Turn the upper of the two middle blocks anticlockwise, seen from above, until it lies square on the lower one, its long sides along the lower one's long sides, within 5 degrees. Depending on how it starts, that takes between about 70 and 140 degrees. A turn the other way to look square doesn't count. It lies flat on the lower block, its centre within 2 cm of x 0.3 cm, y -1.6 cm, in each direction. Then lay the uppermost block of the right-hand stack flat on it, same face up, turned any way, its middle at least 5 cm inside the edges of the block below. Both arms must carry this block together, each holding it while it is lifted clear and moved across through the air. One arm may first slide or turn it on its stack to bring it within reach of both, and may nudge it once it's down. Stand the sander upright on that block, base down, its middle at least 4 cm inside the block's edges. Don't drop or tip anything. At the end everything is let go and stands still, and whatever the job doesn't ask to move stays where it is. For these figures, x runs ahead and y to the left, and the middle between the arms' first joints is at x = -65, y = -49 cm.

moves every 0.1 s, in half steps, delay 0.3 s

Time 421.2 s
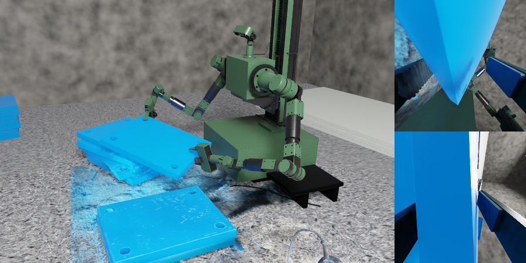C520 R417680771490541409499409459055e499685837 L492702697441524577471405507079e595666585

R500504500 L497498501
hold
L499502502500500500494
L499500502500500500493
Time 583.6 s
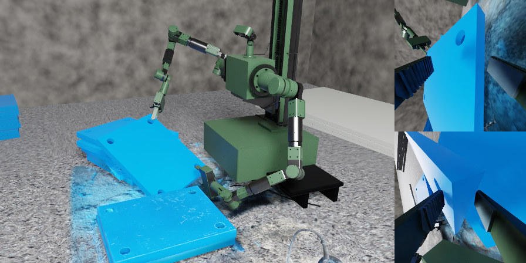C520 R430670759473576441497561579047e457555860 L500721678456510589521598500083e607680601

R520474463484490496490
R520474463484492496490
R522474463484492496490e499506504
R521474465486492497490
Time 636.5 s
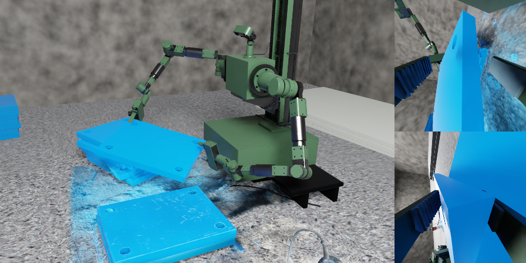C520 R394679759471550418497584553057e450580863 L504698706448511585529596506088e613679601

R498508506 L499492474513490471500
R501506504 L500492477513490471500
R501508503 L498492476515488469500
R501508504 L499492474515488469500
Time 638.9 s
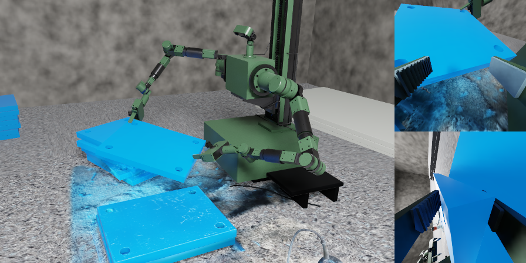C520 R394679759471550418496584553057e450580863 L501689675428534561559482579088e614654574

R501506504 L498502487510486489500
R501508504 L498502489510488491500
R500508506 L497504484515484488500
R500508506 L499504485513486488500
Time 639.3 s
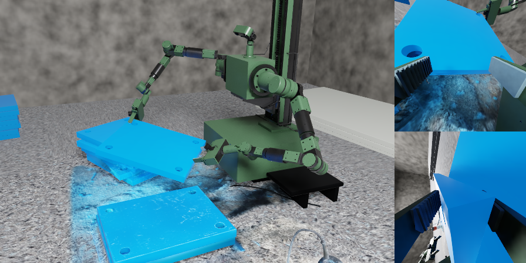C520 R394679759471550418496584553057e450580863 L500689670425537554542464583088e617655575

R499508504 L498504487512486490500
R499506504 L497502486512486491500
R501508504 L500504487512488491500
R501508504 L500502489510490491500
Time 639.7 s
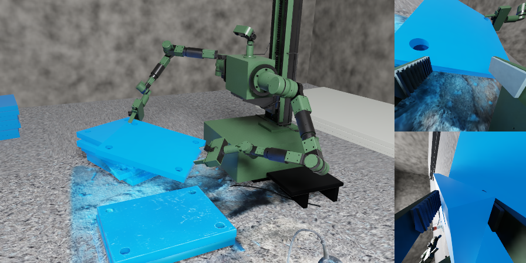C520 R394679759471550418496585553057e450580863 L499689666422539549529452583088e620657577

R501508504 L497502490509490493500
R501508504 L497502490508490495500
R501508504 L499504491508490495500
R501506504 L499502491508490495500
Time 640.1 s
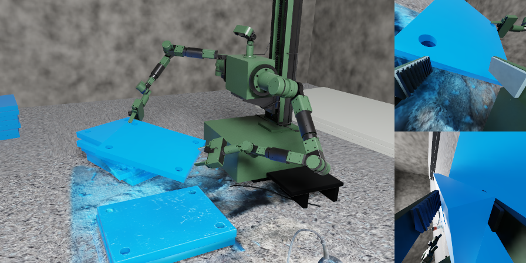C520 R394679759471550418496585553057e450580863 L499690664420540545519445581088e623659580

R500506506 L498502493508490495500
R498508506 L498502493506492496500
R501508504 L498502493506492496500e501502503
R501506504 L498502493508492495500e503504503
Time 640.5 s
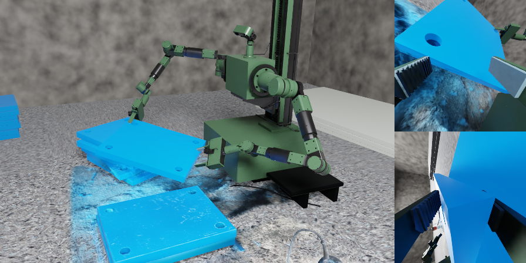C520 R394679759471550418496584553057e450580863 L498691663419540542511440579088e625661582

R501508504 L497502490506492496500
R501508504 L499504491507490494500
R500508506 L498502493508490495500
R498508506 L498502495508492496500
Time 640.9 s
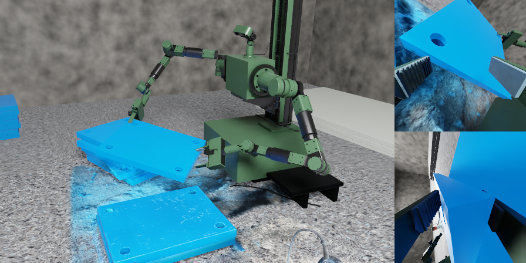C520 R394679759471550418496584553057e450580863 L498691661418541539503435576088e626662583

R499506504 L499502497
R501506504
R501508504
R501508504
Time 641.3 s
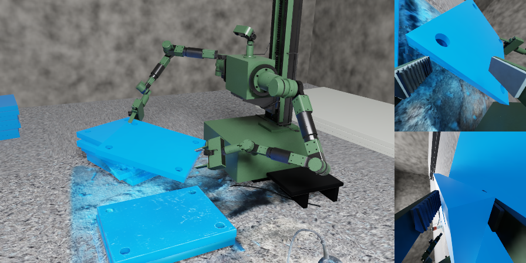C520 R394679759471550418496585553057e450580863 L497691660417542536498432573088e627664585

R501506504
R501508504
R500508506
R500508506
R499508504
R499506504
R501506504
R501508504
R501508504
R501506504 Le487482478
R498506506 Le471466457
R498508506 L498498495e464458453
R501508504 Le460454451
R501508504 Le455450449
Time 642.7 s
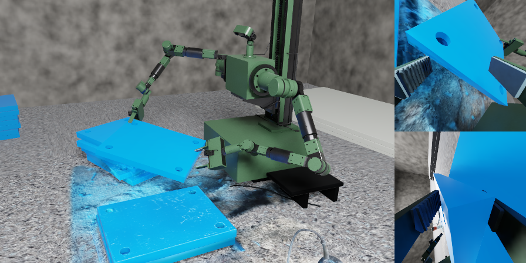C520 R394679759471550418496584553057e450580863 L497691660417542536496431572088e624661582

R501508504 Le462456458
R501508504 L501500496
R501508504
R501506504 L503502499
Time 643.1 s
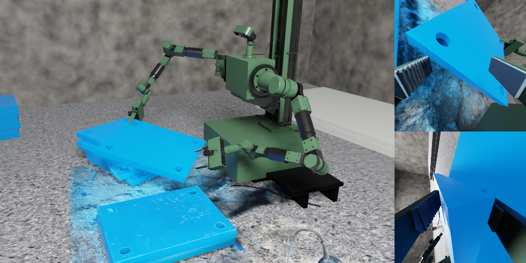C520 R394679759471550418496584553057e450580863 L497691660417542536496431572088e619656577

R501506504
R498508506
R498508506
R501508504
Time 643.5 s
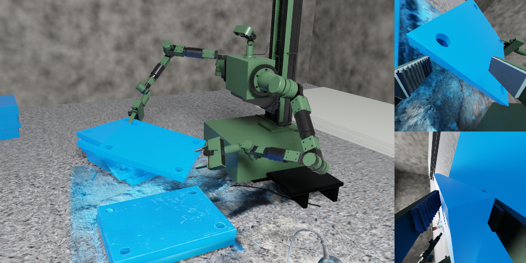C520 R394679759471550418496584553057e450580863 L497691659417542536497431572088e617654574

R501508504
R501508504
R501506504
R501506504
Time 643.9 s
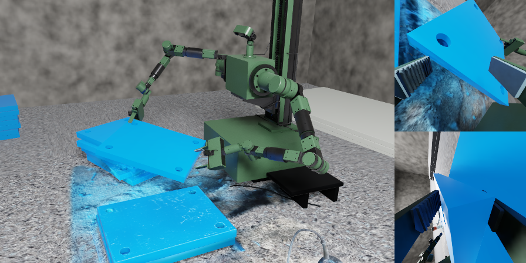C520 R394679759471550418496584553057e450580863 L497691659417542536497431573088e616653574

R500508506
R498508506
R499508504 L495506490508492496500
R501508504 L488510481517482494500
R501508504 L490510486513484494500
R501506504 L492510486513486494500
R501506504 L488512481517482494500
